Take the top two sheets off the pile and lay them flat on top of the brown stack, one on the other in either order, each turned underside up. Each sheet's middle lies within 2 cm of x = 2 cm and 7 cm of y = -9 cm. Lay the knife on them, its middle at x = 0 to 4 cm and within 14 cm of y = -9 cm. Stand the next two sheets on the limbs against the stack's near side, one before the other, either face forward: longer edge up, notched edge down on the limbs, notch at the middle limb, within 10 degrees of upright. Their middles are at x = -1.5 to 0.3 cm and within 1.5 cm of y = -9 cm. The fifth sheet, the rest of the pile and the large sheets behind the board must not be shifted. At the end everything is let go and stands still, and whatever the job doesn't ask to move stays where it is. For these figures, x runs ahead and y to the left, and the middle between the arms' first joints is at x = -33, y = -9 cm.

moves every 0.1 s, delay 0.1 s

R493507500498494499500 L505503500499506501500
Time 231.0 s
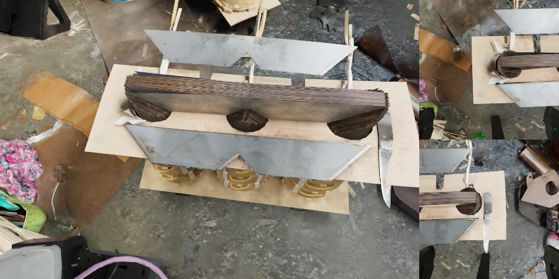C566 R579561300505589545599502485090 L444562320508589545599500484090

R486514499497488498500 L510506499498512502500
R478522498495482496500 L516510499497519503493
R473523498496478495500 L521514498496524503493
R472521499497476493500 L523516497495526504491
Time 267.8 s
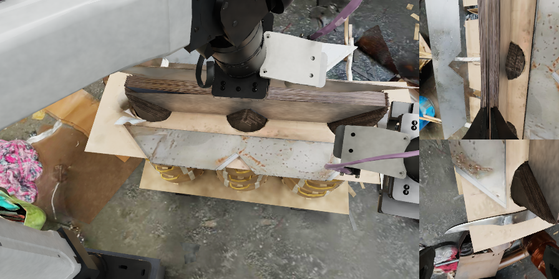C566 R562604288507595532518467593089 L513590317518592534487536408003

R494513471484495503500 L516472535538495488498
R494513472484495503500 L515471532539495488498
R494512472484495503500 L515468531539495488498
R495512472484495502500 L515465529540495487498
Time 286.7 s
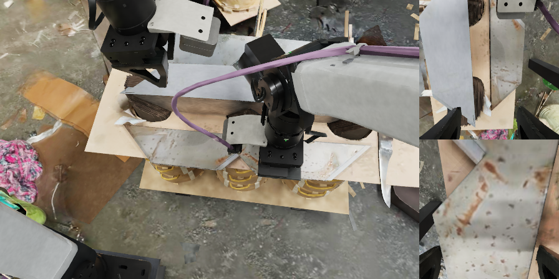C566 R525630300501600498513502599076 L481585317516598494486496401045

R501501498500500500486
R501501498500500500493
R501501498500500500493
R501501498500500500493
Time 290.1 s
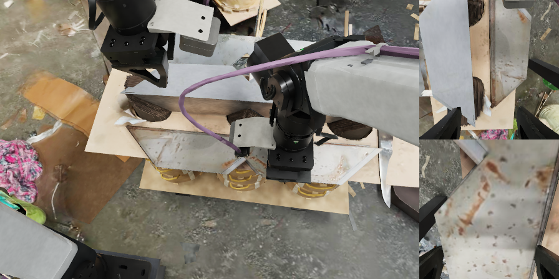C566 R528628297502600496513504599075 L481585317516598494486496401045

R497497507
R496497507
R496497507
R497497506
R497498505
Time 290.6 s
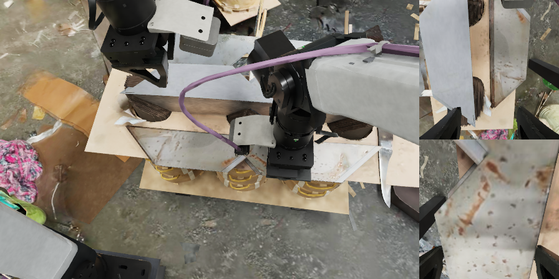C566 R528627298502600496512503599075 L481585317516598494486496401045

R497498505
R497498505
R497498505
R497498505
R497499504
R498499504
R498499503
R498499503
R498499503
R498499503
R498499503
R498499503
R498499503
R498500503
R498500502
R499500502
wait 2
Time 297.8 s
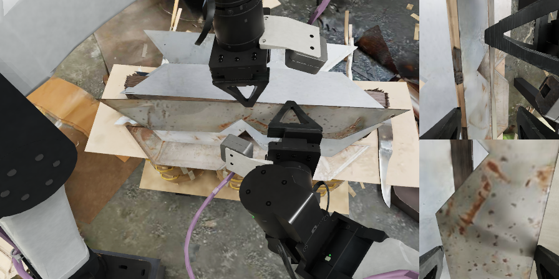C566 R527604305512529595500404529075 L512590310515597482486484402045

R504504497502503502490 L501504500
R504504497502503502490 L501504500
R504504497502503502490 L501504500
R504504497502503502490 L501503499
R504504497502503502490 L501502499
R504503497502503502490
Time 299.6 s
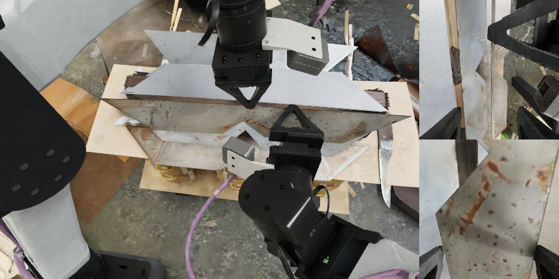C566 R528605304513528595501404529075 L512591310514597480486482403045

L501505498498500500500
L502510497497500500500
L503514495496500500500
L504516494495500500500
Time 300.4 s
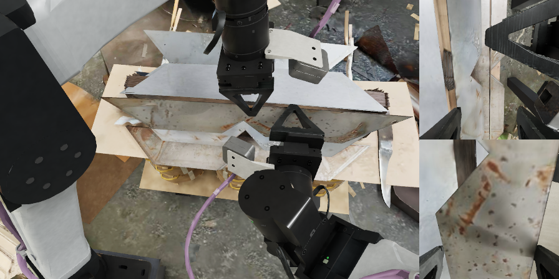C566 R528605304514528595501404528075 L513595309513596475487477404045

L503513495496500499500
L504511496497500499500
L503510497
L502507498
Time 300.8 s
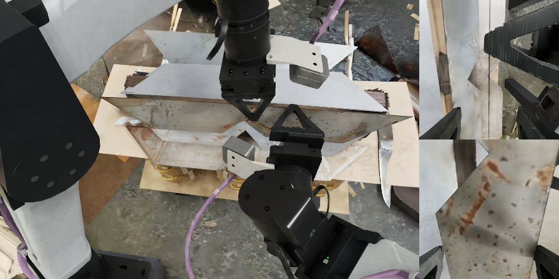C566 R528605304514528595501404528075 L514597308513595473487475404045

L501505498
L501505499
L501505499
L501505499
L501505499
L501505499
L500504499
L500503499
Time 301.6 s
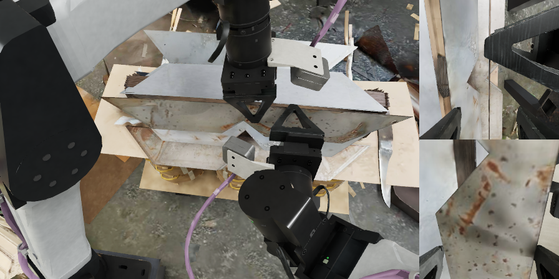C566 R528605304514528595501404528075 L514598307513595472487474404045

hold
hold
hold
R501501500501501501490 L498498499
R501501500501501502490 L497496499499500501500
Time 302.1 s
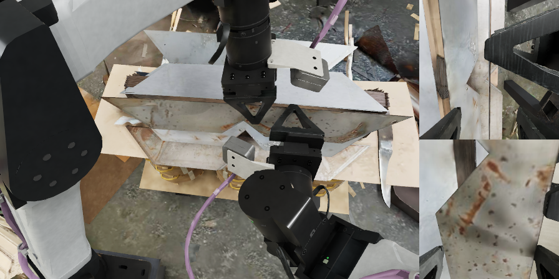C566 R528605304514528595501404528075 L514599307513595472487474404045

R504511495498502501490 L500495508504500500493
R506521491494502498490 L503494518509500499493
R508529485490502496490 L505494528516500497488
R511534480486502493490 L507494537523500495492
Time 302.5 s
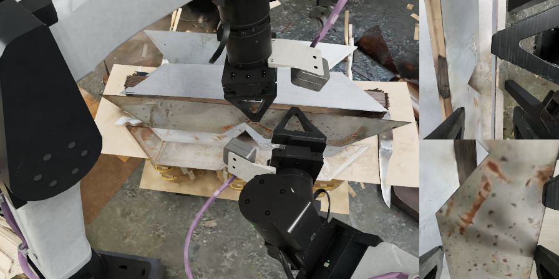C566 R528606303514529595505404528075 L515599308514596474487476404037

R509529478485501495490 L503498534524500495486
R506523478486500496490 L499499529524499494490
R503516481487500499490 L497500522522499494491
R500514484487500500490 L500502520521499494500
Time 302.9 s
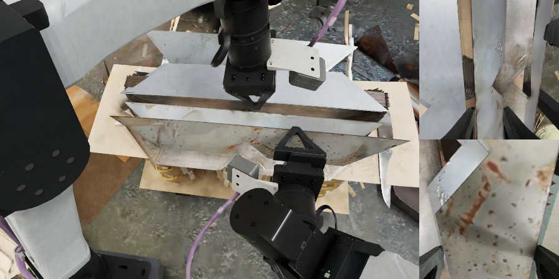C566 R529613297514538591503408538075 L515603314516598488486490402021

R498513488488500500490 L502505518518499495500
R498511490489500500490 L503507516515499496500
R499510492490500500490 L503504514513499497500
R499507494492499500490 L502499510511499497500
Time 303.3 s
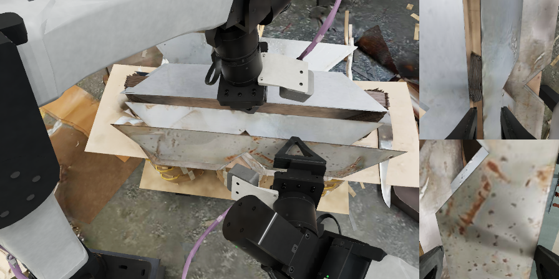C566 R529615293514546588505411545075 L513610315517598497486499401019

R498504496494499500490 L501493507509499497500
R497502498495499499490 L500491505508499498500
R496502499496499499490 L499490505507499498500
R496501499496499499490 L498492503506500499500
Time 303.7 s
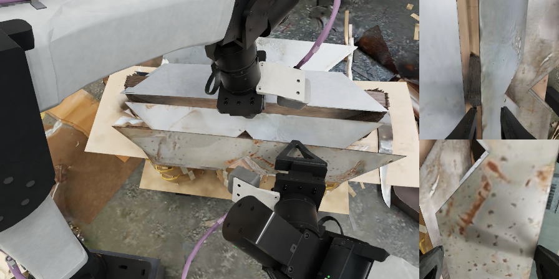C566 R529616292514549586506413548075 L513613315517598499486501401019

R496501499496499499490 L497492503506500499500
R496501499496499499490 L497492503506500500500
R496501499497498498490 L499489504506500499500
R497501499497498498490 L500487506506500499500
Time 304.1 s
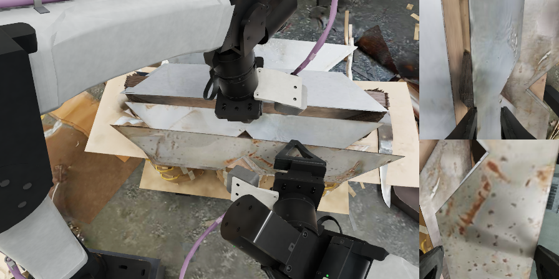C566 R529616292513550586507413549075 L512615313516599498486501401019

R498501499497499498490 L500487506506500498500
R498501499497499498490 L500487506506500498500
R498501499497499498490 L500487507506499498500
R498501500497499498490 L500486507506500498500
R498501500497499498490 L500486507506500498500
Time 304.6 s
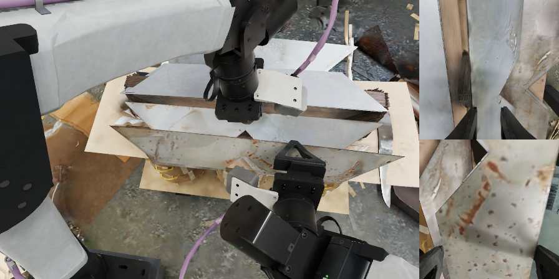C566 R529616292513550586507413549075 L512616313516599498486501401019

R498501500497499498490 L500486506506500498500
R498501500497499498490 L500486506506500498500
R498501500497499498490 L500486506506500498500
R498501500497499498490 L500486506506500499500
R499501500498499498490 L500487506506500499500
L500488506505500499500
R501502499 L500491505504500499500
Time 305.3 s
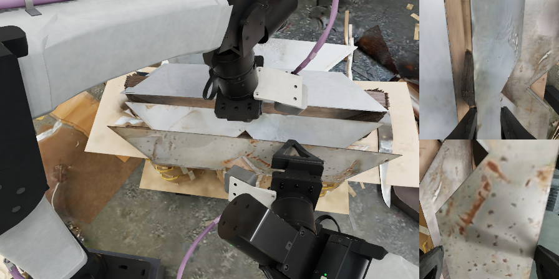C566 R528616292512551585507414550075 L512614314517599500486502401019

R501502499 L500492505504500499500
R501502500 L500492505504500499500
L500492505504500499500
L500492505504500499500
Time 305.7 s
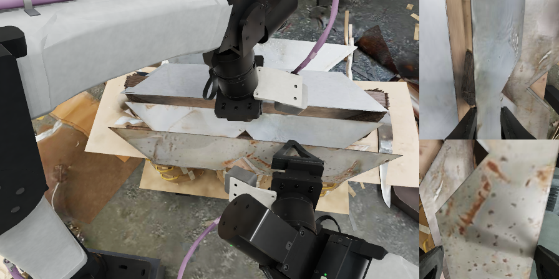C566 R528616292513551585507414551075 L512614314517599500486503401019

L500492505504500499500
L500492504503500499500
L500495503
L500498502
hold
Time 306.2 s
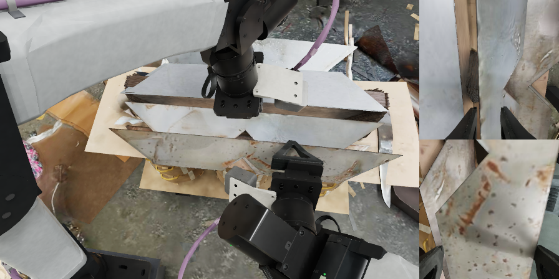C566 R528616292513551585506414551075 L512612314517598503486505401019

hold
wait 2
L501503502
L503506502
L504510502
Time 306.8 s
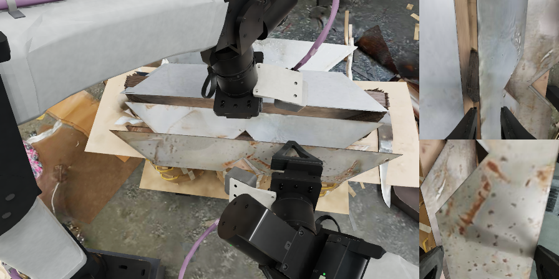C566 R528616292513551585505414551075 L512612314517598503486505401019

L503514502
L502515500
L501518499
L501519499
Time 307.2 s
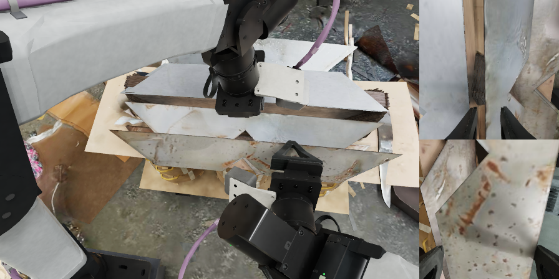C566 R528616292513551585505414551075 L513613316519598505486508401019

L501519498498500502500
L501520497498500503500
L501521497498500503500
L501519497497500503500
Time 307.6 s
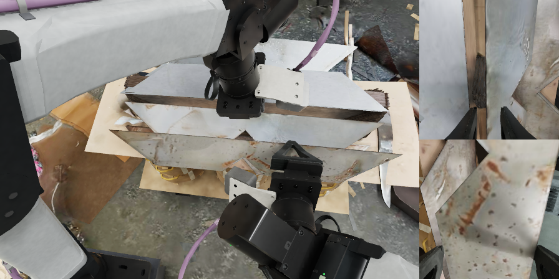C566 R528616292513551585505414551075 L513614316519598506486508401019

L500517497497499502500
L499514498497499502500
L499513498498499502500
L500513498497499502500
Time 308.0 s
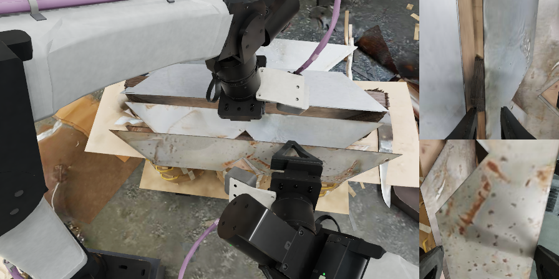C566 R528616292513551585505414551075 L514616316519598505486508401019

L499513498497499502500
L499512498498499502500
L499513498498499502500
L499512498497499502500
L500512498497499502500
L500512498497499502500
L500512498498499502500
L500512498497499502500
L499507497497499502500
L498502497498499502500
L498502496498499502500
L499502497
L500502497
L500502497
L500502497
L500502497
L500502497
L500502497
L500502497
L500502498
L500502499
hold
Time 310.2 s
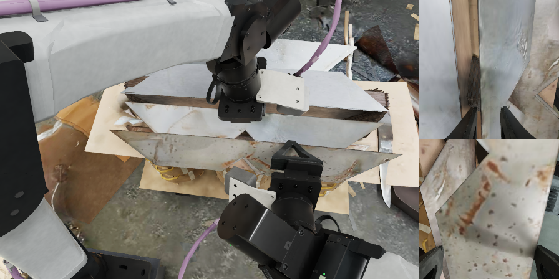C566 R528616292513551585505414551075 L514616315518598505486507401019

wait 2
L500502501
L500504501
L500506500
L500507500
L500509500
L500510500
L499512499
L499513499
L498512498
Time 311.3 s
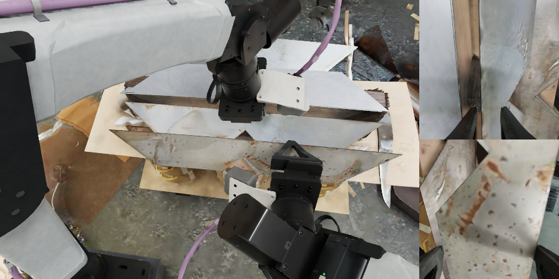C566 R528616292513551585505414551075 L514616315518598505486507401019

L498512498
L498511498
L498510498
L498510498
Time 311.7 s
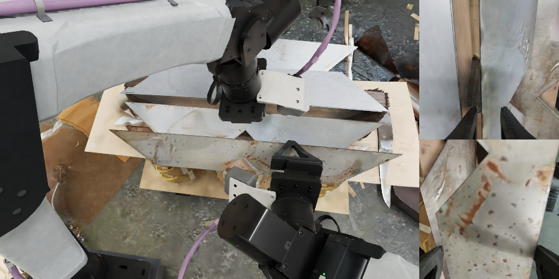C566 R528616292513551585505414551075 L514617315518598505486507401019

L498510498
L498510498
L498510498
L498510498
L498509498
L498509498
L498509498
L498509498
L497509497
L497507496
L497505497
L499503498
L499503498
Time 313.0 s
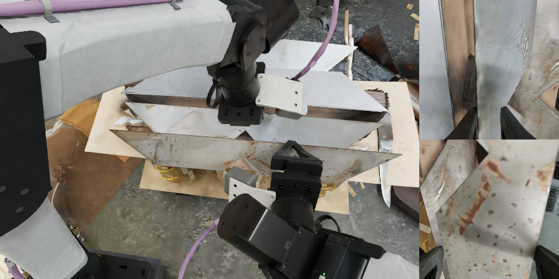C566 R528616292513551585505414551075 L513619315517598504486506401019

L499502498
L499502498
L499502498
L499502498
L499501498
L499501498
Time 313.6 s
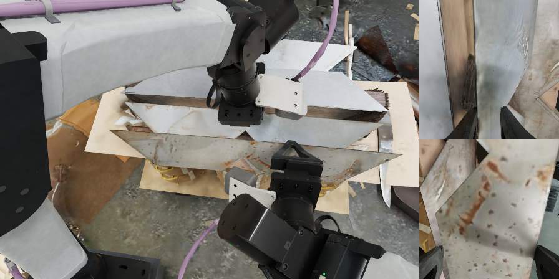C566 R528616292513551585505414551075 L513619315517598504486507401019

L499501498
hold
hold
hold
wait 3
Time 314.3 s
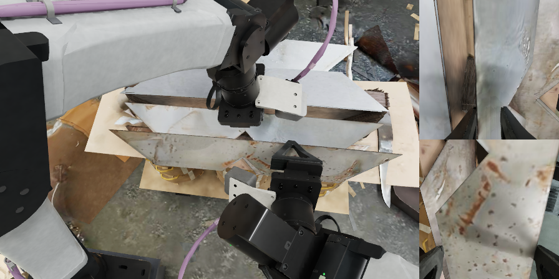C566 R528616292513551585505414551075 L513619314517598504486507401019

hold
hold
L500498501500500500493
L500498501500500500493
L500498501500500500492
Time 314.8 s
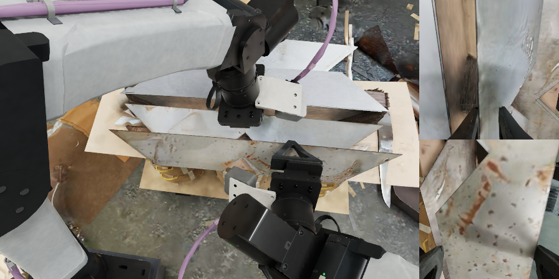C566 R528616292513551585505414551075 L513619314517598504486507401016

L500498501
L500498501
L501498501
L501498502
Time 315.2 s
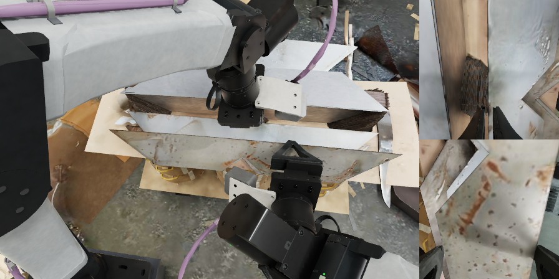C566 R528616292513551585505414551075 L513619314517598504486506401006

L501498502
L500497498497500500500
L498497494494501501500
L498496492491501501500
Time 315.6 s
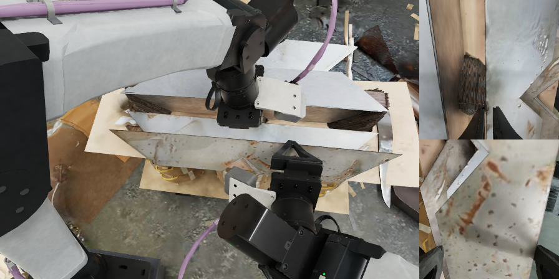C566 R528616292513551585505414551075 L512619314516599503486505401006

L499496491489501501500
L500497490488501501500
L499497491487501501500
L498496492486500501495
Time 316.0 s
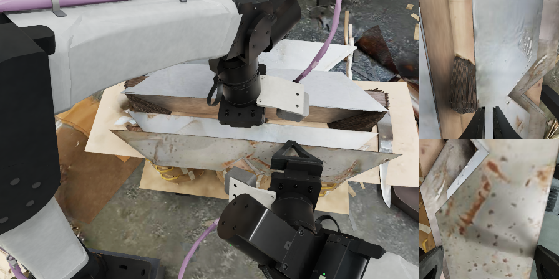C566 R528616292513551585505414551075 L513618312515599496486499401006

L497495492486500501495
L497496490486501501500
L497496488486501501500
L497497489486501501500
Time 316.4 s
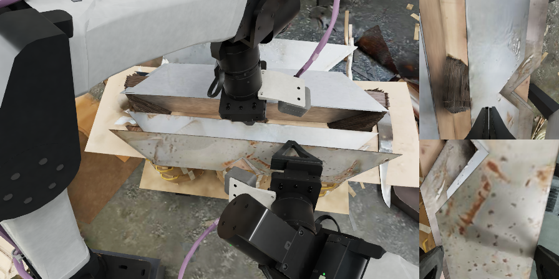C566 R528616292513551585505414551075 L513616310514598486487488402000

L497497490486501501500
L498498494488501500500
L499499496490501500500
L499499497493501500500
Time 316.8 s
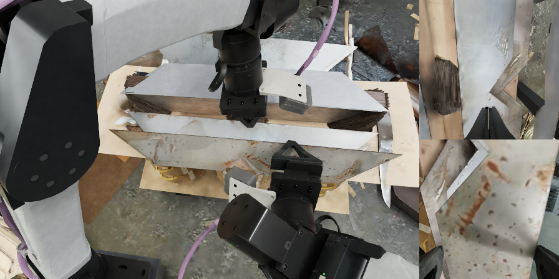C566 R528616292513551585505414551075 L513615309513596476488477403000

L499500497495501500500
L499500497496501499500
L499500497496501499500
L500500498496501499500
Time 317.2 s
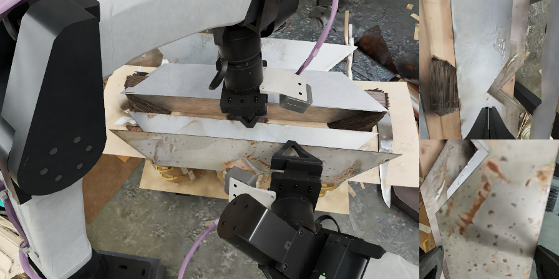C566 R528616292513551585505414551075 L513615308512596473488475404000

L499500498497501499500
L499501499497501499500
L499501499497501499500
L499501499497501499500
R502504496497500499490 L499503500500501500500
R504508493494500499490 L498504501504502501500
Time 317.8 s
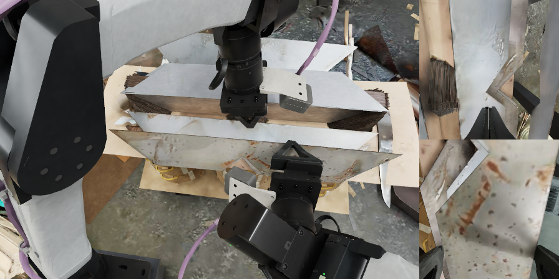C566 R528616292513551585505414551075 L513615308512595473488474404000

R507511490492499499490 L498506502508502502500
R509512488490499499490 L496507503512502503500
R509510487490499500490 L498504505514502503500
R510509486490499500490 L500501508515501502500
